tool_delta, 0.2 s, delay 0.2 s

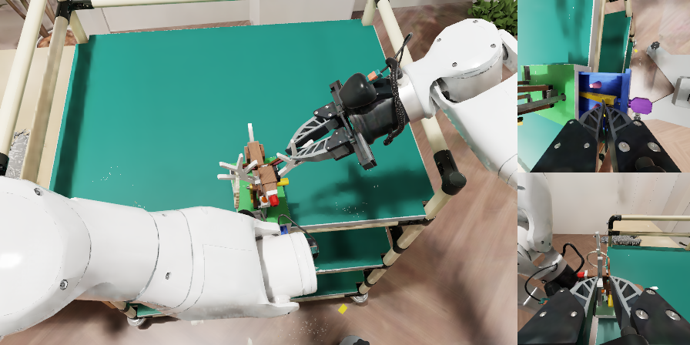R 55 506 338, -85 50 -19, -21 2 98, 19. L 7 718 259, -4 91 41, 21 41 -89, 2. Camera 746, 1 86 51, 100 -1 0

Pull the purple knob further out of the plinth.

R500500500500500500499 L503498495518495516498
